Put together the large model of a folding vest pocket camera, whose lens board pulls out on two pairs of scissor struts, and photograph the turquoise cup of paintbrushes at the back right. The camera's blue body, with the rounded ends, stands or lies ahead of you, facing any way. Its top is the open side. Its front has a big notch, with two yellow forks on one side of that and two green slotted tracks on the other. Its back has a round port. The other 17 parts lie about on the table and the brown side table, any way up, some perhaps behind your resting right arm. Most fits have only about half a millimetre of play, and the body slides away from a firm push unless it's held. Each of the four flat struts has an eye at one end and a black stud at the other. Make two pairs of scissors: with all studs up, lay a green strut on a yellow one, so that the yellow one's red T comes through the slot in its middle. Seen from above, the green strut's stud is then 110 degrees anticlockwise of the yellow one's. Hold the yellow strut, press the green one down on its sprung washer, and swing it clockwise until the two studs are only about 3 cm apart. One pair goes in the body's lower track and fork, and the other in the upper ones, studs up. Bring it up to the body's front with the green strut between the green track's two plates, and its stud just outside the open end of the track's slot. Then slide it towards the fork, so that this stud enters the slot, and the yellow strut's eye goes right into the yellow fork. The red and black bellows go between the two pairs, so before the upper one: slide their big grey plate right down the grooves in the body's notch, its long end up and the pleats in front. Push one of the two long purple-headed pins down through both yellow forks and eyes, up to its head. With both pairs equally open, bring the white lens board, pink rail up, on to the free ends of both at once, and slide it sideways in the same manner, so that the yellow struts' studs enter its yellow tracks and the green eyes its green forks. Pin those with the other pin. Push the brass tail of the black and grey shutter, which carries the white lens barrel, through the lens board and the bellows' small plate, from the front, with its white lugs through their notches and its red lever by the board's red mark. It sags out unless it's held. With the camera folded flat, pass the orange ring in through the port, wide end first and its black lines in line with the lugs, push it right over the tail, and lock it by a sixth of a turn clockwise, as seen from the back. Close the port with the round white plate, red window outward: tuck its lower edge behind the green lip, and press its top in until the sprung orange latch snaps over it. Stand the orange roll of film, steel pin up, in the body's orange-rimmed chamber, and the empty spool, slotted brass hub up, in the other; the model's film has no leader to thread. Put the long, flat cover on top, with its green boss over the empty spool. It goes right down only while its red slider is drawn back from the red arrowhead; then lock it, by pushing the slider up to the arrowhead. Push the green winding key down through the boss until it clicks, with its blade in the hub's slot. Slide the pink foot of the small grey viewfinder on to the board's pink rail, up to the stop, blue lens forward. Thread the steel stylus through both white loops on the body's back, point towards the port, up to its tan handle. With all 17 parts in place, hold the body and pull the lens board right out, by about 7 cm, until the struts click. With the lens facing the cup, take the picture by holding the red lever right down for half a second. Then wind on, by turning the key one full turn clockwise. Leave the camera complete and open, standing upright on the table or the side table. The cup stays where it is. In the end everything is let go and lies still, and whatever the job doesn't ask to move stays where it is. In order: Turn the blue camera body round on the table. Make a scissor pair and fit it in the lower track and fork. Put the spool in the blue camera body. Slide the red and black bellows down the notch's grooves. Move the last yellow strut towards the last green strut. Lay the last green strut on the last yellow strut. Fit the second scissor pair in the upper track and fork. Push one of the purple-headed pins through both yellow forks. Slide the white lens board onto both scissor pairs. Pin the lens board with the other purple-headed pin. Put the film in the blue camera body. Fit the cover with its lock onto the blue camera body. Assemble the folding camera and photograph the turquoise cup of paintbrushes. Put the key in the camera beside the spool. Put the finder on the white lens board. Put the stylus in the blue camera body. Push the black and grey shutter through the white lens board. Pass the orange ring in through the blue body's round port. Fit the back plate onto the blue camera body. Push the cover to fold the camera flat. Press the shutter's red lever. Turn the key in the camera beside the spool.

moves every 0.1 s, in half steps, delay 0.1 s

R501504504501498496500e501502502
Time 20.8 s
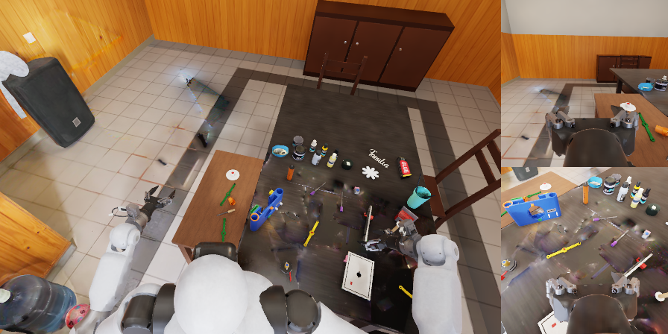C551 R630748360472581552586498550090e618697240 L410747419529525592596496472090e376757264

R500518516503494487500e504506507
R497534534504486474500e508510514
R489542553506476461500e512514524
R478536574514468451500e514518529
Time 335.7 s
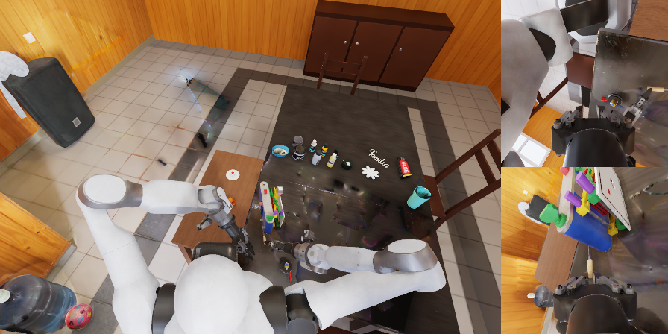C551 R528786368434561544571570509011e620668303 L513751336556569455520541589028e401647344

R498500509
R498500509
R499500511
R499500511
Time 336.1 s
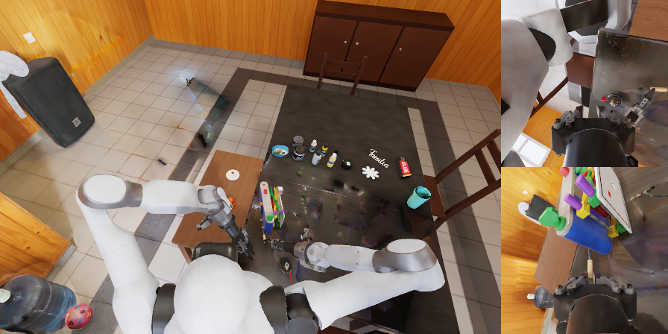C551 R527786370434561544571570509011e620668303 L513751336556569455520541589028e401647344

R500500506
R500500506
R500500508
R499500511
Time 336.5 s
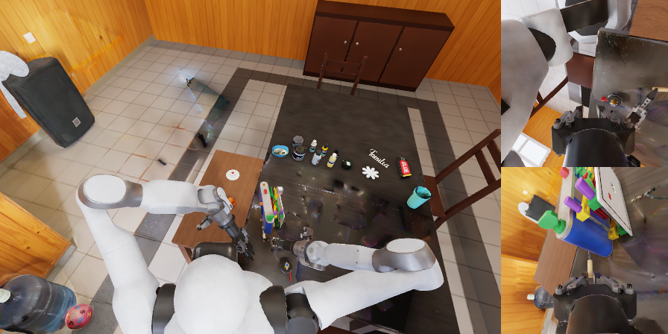C551 R527786372434561544571570509011e620669304 L513751336556569455520541589028e401647344

R499500511
R498500509
R500500508
R498500509
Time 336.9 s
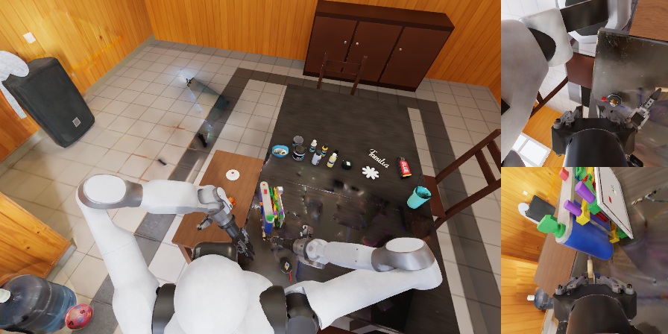C551 R527786373434561545571570509011e620670305 L513751336556569455520541589028e401647344

R499500511
R499500511
R500500508
R500500506
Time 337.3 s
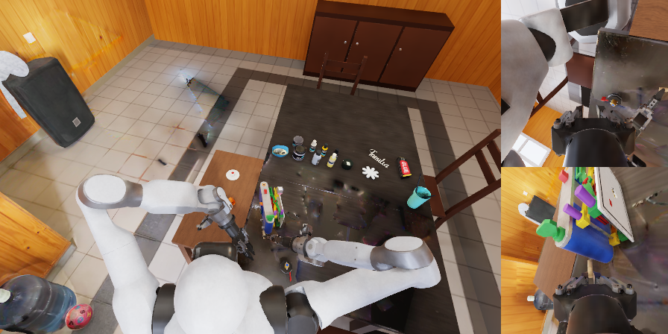C551 R527786375434561545571570509011e620670306 L513751336556569455520541589028e401647344

R500500508
R499500511
R499500511
R498500509
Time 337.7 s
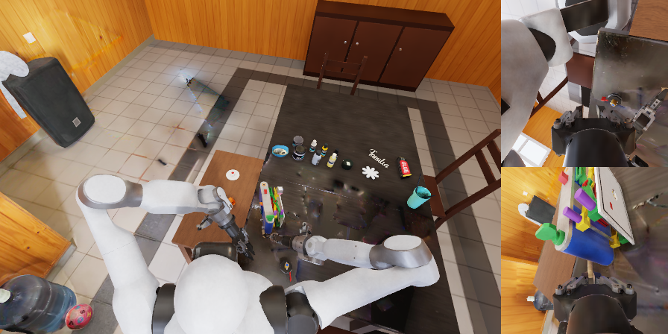C551 R527786377434561545571570509011e620670307 L513751336556569455520541589028e401647344

R498500509
R499500511
R499500511
R498500509
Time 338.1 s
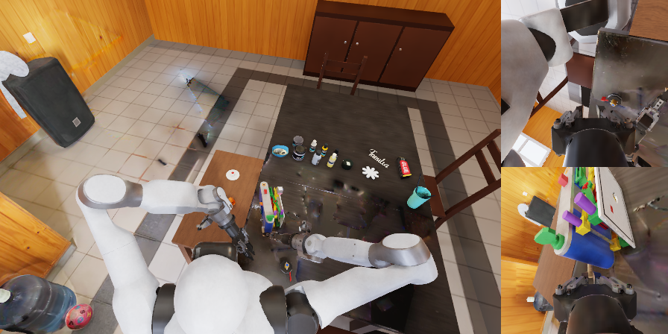C551 R526786379434561544571570509011e619670308 L513751336556569455520541589028e401647344

R500500506
R502500506
R501500504
R501500504
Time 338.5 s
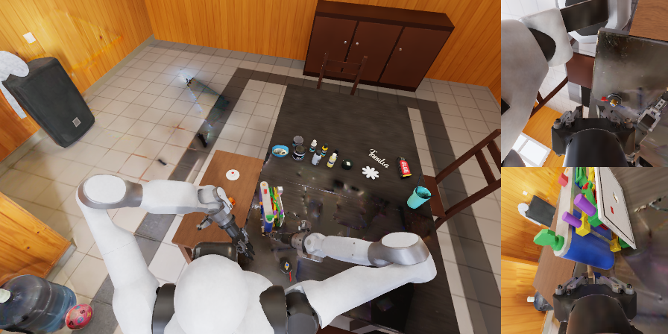C551 R526786379434561544571570509011e619670309 L513751336556569455520541589028e401647344

R501498504
R503498503
R503500503
R501500504
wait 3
R502498499500500500514
R501498496500500500514
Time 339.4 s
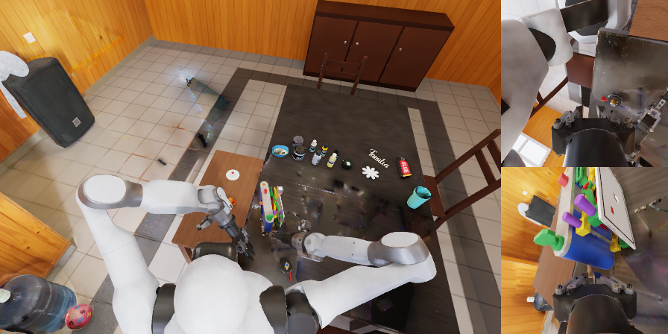C551 R526786380434561544571570509012e619670309 L513751336556569455520541589028e401647344

R498500492498500501511
R494500491
R515480477
R537458461
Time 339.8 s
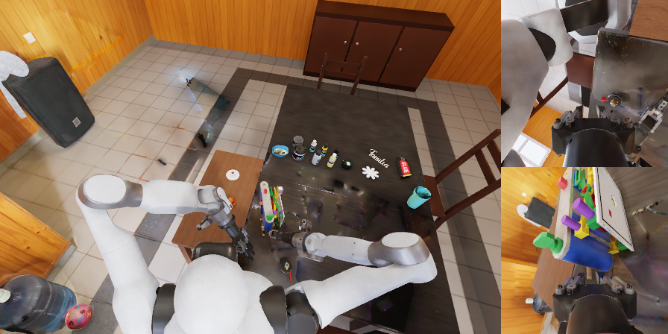C551 R528785380435561545572569509024e619669308 L513751336556569455520541589028e401647344

R525468471
R504490484
R493500487
R491500490
